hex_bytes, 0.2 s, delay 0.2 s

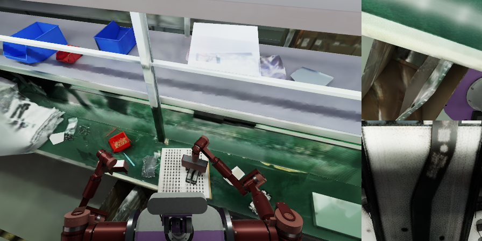R 61 1193 496, -1 100 0, 95 1 -31, 92. L -430 1139 464, 2 100 5, 100 -2 1, 92. Camera 1217, -2 79 62, 100 2 0

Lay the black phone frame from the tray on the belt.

8008027F88008008004A5800800800800800800000
